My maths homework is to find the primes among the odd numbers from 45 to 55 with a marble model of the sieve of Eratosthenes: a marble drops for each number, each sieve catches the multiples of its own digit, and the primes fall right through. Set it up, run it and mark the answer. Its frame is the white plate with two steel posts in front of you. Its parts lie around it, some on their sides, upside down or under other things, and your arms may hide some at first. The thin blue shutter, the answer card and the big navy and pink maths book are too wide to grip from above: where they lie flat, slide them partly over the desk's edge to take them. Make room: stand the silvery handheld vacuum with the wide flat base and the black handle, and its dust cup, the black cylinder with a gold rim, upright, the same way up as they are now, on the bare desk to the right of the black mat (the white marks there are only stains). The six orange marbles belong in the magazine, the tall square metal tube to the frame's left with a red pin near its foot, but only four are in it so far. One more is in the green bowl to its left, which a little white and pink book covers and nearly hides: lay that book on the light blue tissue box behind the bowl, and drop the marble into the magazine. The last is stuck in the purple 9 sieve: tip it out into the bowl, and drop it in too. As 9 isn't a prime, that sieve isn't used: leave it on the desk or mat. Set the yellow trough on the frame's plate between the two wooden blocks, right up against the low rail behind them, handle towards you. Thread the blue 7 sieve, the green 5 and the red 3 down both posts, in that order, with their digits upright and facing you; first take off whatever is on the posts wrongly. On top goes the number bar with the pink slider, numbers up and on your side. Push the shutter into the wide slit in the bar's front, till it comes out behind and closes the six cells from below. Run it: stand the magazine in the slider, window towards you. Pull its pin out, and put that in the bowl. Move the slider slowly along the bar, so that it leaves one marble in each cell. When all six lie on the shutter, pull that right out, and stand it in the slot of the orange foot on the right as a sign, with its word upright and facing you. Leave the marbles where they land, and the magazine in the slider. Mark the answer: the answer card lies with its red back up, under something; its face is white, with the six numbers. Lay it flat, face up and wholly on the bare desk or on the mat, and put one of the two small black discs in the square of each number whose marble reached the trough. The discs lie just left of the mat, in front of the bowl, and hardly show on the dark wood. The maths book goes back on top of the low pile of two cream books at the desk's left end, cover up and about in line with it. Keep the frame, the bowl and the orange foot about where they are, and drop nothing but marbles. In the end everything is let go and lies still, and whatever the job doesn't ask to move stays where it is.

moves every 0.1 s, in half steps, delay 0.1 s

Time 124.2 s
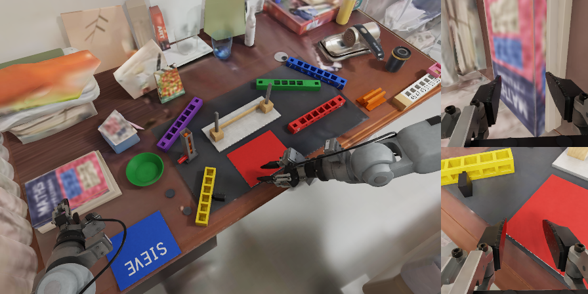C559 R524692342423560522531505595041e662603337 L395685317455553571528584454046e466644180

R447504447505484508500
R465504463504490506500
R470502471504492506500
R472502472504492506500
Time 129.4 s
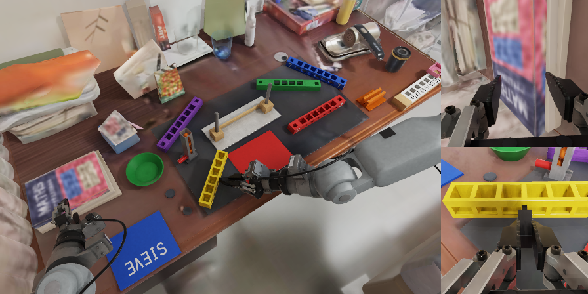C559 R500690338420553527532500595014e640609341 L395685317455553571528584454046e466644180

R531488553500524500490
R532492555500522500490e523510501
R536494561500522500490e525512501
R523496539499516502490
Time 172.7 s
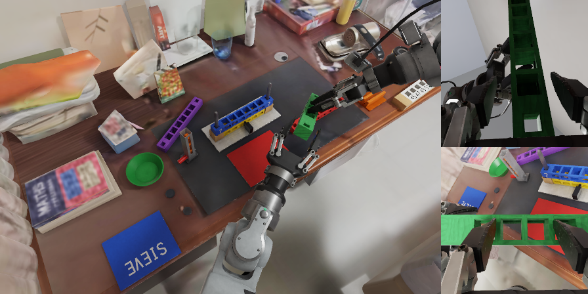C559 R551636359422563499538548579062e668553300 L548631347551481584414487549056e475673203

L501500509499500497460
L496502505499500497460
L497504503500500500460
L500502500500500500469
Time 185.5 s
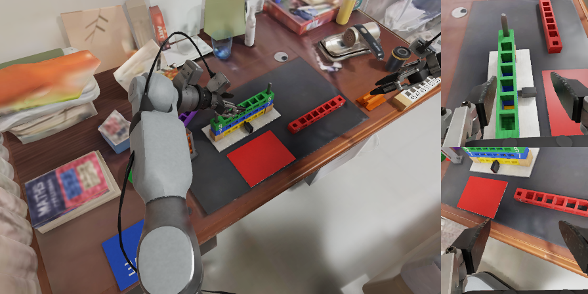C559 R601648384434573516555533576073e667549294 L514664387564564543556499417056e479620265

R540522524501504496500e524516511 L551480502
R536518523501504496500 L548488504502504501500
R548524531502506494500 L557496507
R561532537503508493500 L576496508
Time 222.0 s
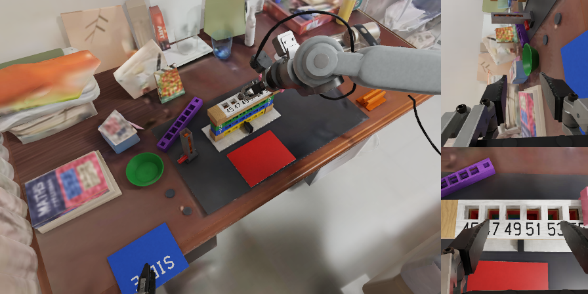C559 R518659393468582546582501557075e633593337 L457672276495519598508598482034e526679147

L512590464509516504500e418312423
L509600461511516504500e417362466
L501604460509514504500e427420495
L495582468506510500500e445458509
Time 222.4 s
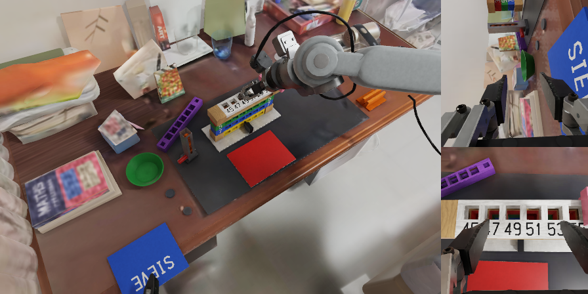C559 R518659393468582546582501557075e633593337 L458684272503510599502599490034e515653133

L488562476505506498500
L488540487506506500500
L485536488506504500500e454482519
L487528490506502502500e446466518
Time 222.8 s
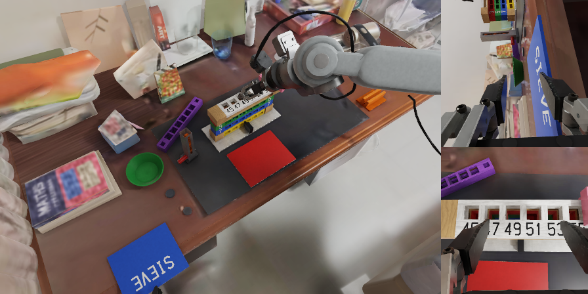C559 R518659393468582546582501557075e633593337 L458695268509504600501600496034e507650136

L494532489502504501500
L494526489
L490516494502502501500e460474519
L491512496e450462524
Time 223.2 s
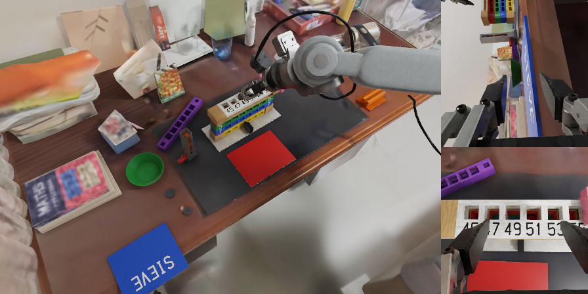C559 R518659393468582546582501557075e633593337 L457700266511501599500600499034e500646139

L494520493500502500500
L495520492503502499500
L493512497e460474525
L491504501e464468520
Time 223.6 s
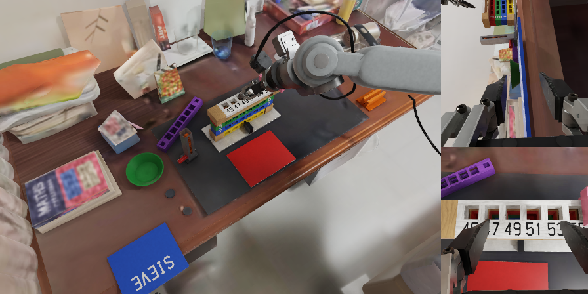C559 R518659393468582546582501557075e633593337 L457702265512499599500600501034e494643142

L499506497
L495504496
L492498499
L494498500
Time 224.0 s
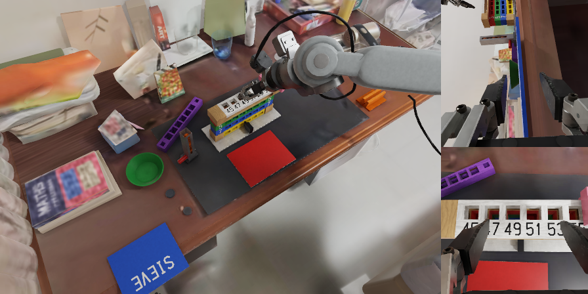C559 R518659393468582546582501557075e633593337 L457703265513500599500600500034e490639144

L494496500
L494496500
L494496500
L493496502
L493496502
L494498500
L494498500
L496498500
L496498500
L496498500
L496498500
L496498500
L496498500
L497498501
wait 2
L503498520
L506498534498498499500
L513496539e470476523
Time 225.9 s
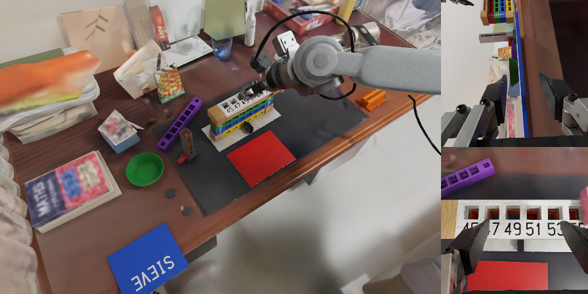C559 R518659393468582546582501557075e633593337 L456703267512500599500600500034e489639145

L514496531e465470525
L515504517
L511506511
L505504515
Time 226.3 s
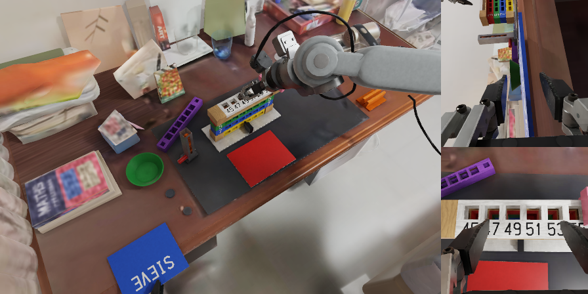C559 R518659393468582546582501557075e633593337 L458702272512500599500600500034e484636148

L506500517e478484519
L504500517e477480521
L509504514
L506504513
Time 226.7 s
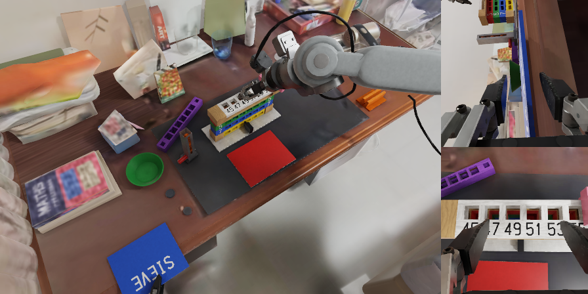C559 R518659393468582546582501557075e633593337 L458702275512500599500600500034e481634151

L505502510
L502500505499500497466
L504502501499500497466e493490506
L504500500500500500477e493490506
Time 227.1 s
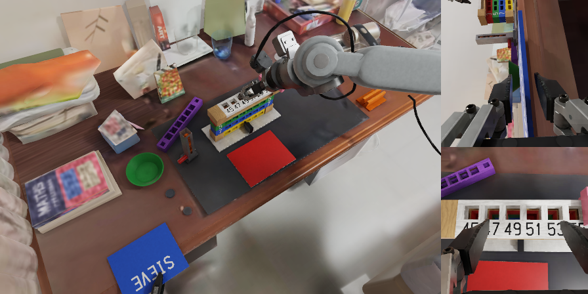C559 R518659393468582546582501557075e633593337 L458703277511500599501600499014e480634152

L504502500
hold
hold
hold
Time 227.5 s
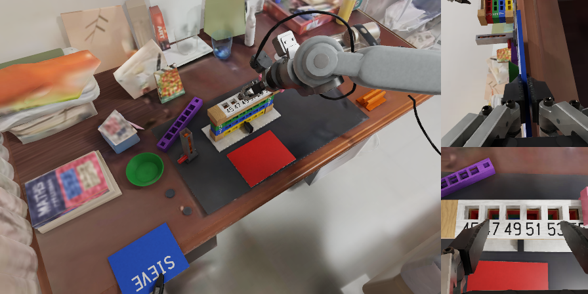C559 R518659393468582546582501557075e634592336 L458703277511500599501600500004e480633152

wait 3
R523486490503498503500 L504480501
R548472480506498507500 L505458504
R549468478505498508500 L502450505
R543470472505496508500 L520460525
R548470469505496508500 L539470543e491480507
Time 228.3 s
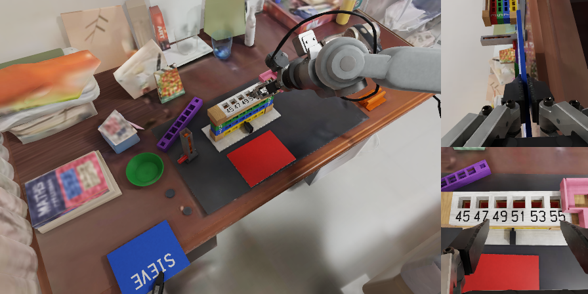C559 R526655391464579549582502557075e645591336 L460697278511501599501600498004e482631150

R549468472505496508500 L548472549e483478515
R545470472506496507500 L551480550
R545470472506496507500 L551482552
R547468473507496509500 L556478556
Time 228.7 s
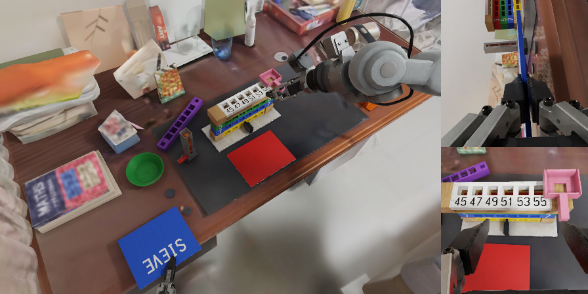C559 R537649386459575551581505559075e660591334 L468693287511501599501600499004e480628152

R529480481504496506500 L537484536
R530482479504496506500 L538484534e477484527
R538474478506496507500 L541486544e470478540
R550466476505498508500e568498468 L558480555
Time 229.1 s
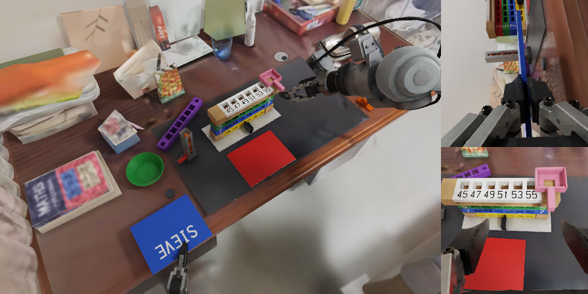C559 R545645382454572553579506560075e671593331 L475691296510501599501600499004e476626156

R527480480502498505500e539492477 L538486534
R530482484505498504500 L537488532
R542478480506498507500 L541486544
R552470477505498508500 L558480555
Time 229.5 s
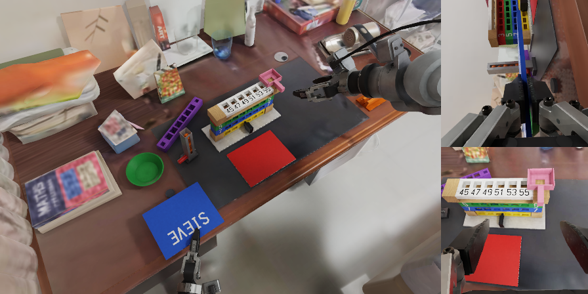C559 R552640379451568555579508561075e681593326 L483689304510501599501600499004e471624164

R527480480502496505500 L538486534
R506492490 L537486532502500501497
R499498497 L541486544
Re500486494 L563482554
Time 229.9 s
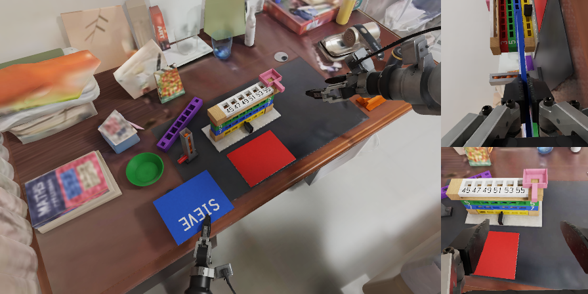C559 R557637376448565555577509563075e689596322 L490686312509501600500600499004e465621175

Re500482494 L541488533e488502536
L537486532e491510529
L539486543
L558478555
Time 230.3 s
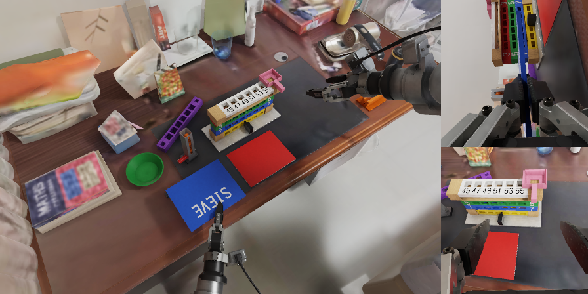C559 R558637377448565555577509563075e689594321 L498685320509501600500600499004e461620186

L539482532
L536484533
L540486546
Re498486495 L558476555e493518562
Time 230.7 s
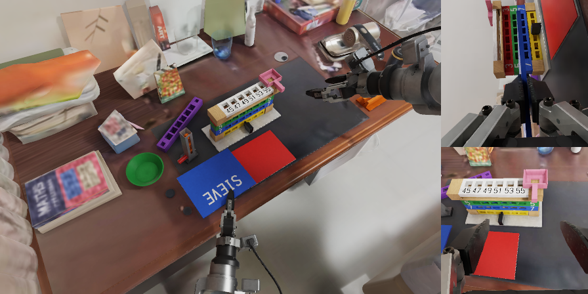C559 R557637376448565555577509563075e689593321 L506683328509501600500600499004e459620198

Re498484493 L536482533e497518529
L534484533
L541486544
L556476554
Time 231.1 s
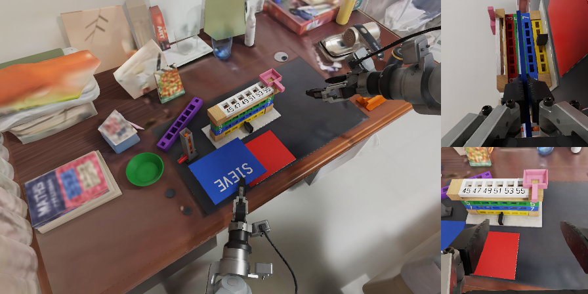C559 R557637376448565555577509563075e689592320 L513680337509501600500600499004e458622207

L536484533
L534484535e503520536
L538486545502498501497e505524547
L551476556
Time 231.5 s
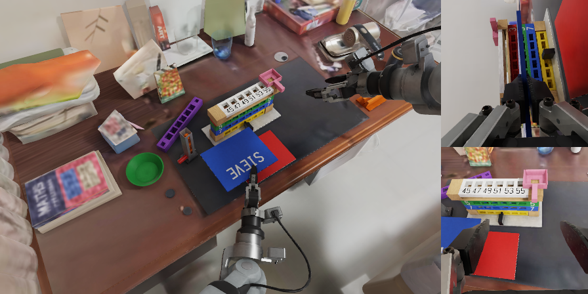C559 R557637376448565555577509563075e689591320 L522678345510501600500600499004e459624218

Re498488495 L534484535
Re498486495 L531484536
L536486546
L548478553
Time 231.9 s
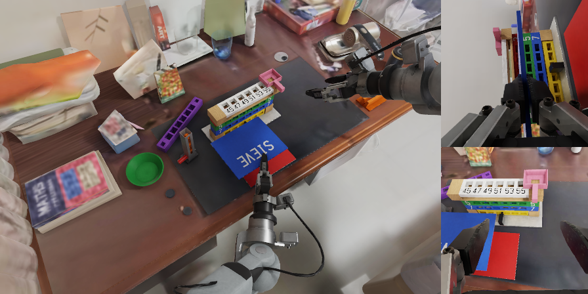C559 R557637376448565555577509563075e689590319 L529676353509501600500600499004e461627228

L529484535
L521486530e510516525
L519490529e510516523
L523486528
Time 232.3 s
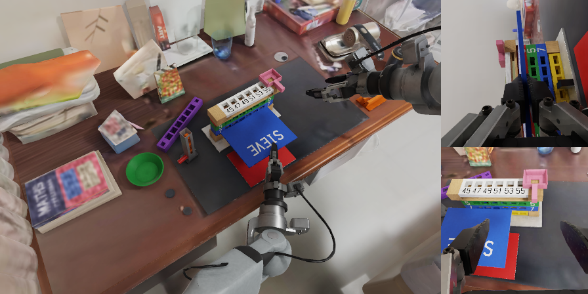C559 R557637376448565555577509563075e689590319 L536674360510501600500600499004e463629237

L517488524
Re498488495 L512490520
Re498486495 L509490516
L508492514
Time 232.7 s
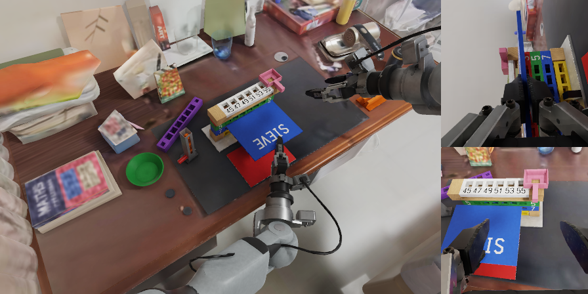C559 R557637376447565555577509563075e689589319 L540673364510500600500600500004e465630241

L508492514
L508492514
L508492514
L503494510
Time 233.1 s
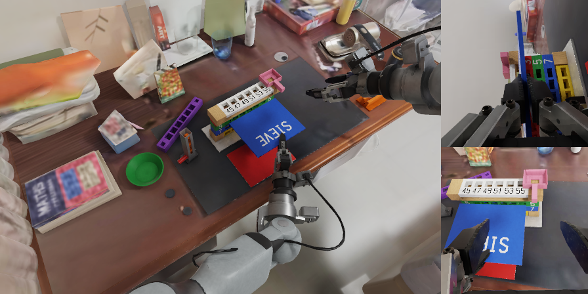C559 R557637376448565555577509563075e688588319 L542672366510500599500600500004e466630244

L500494506
L497496503
L497496501
L497496503
L497494503
L497494503
L497494501
L497494501
L497494501
L497494501
L497494501
L499494502
hold
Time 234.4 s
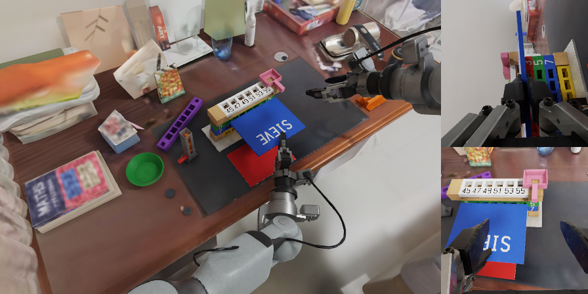C559 R557637376448565555577509563075e688588319 L542672367510500600500600500004e467630245

hold
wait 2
Le506476517
Le513452533
Le518440541
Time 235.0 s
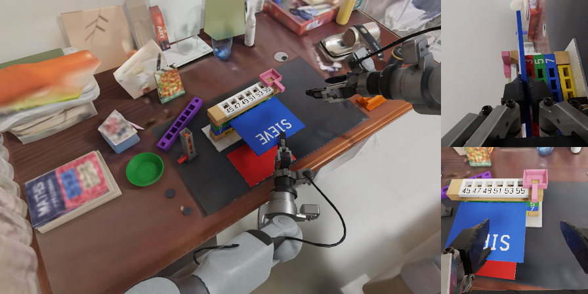C559 R557637376448565555577509563075e688588319 L542671367509500600501600500004e467628247

Le523440541
Le526440542
Le529442541
Le532444540
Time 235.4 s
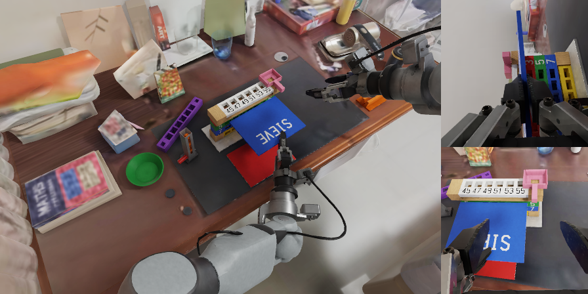C559 R557637376448565555577509563075e688588319 L542671367509500600501600500004e472616255

Le536446540
Le539448539
Le536456533
hold
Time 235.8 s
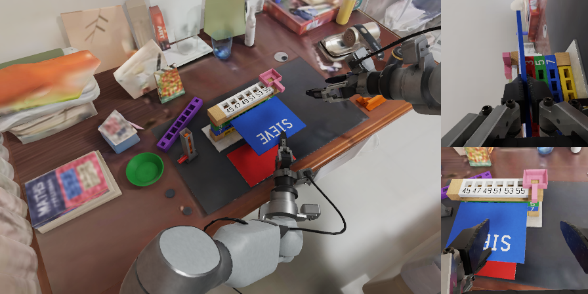C559 R557637376448565555577509563075e688588319 L542671367509500600501600500004e478606262

hold
hold
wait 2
L500500504502494501497
L503500508502488501497
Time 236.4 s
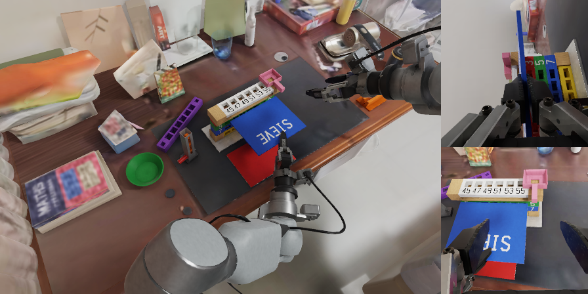C559 R557637376448565555577509563075e688588319 L542671367509500600500600500004e481603264

L504500512500492500497e526496527
L497498514e527478523
L489496517
L485500516
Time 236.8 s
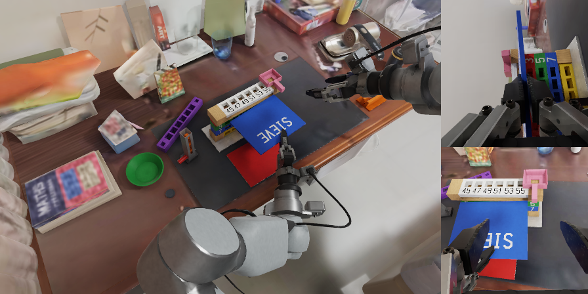C559 R557637376448565555577509563075e688588319 L542671369505499600500600501004e484602268

L493500512
L502498511e521486517
L499500508500502500497e521480512
L492498503502506501497
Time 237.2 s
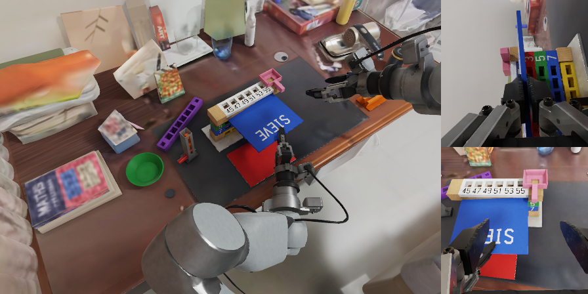C559 R557637376448565555577509563075e688588319 L541672371504500600500600500004e486601269

L487498501501508503497
L487498501501508503497
L490498503
L495498502
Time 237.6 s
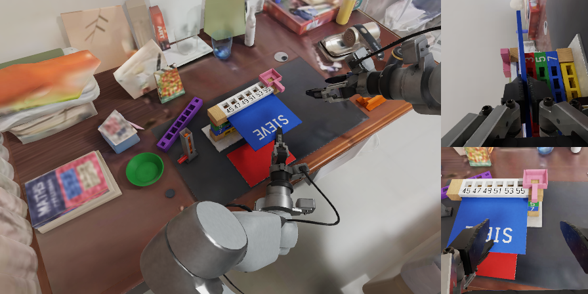C559 R557637376448565555577509563075e688588319 L540671371509499600500600501004e486598268

L495498502
L495500502
L497500501
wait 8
L492498510498500499497
L485498518
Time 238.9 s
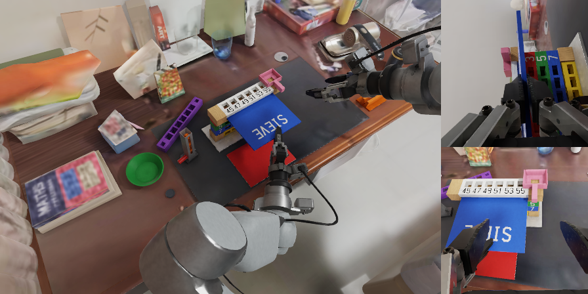C559 R557637376448565555577509563075e688588319 L539671371510499600500600501004e486597268

L476496529
L474498535
L472498539
L475498537
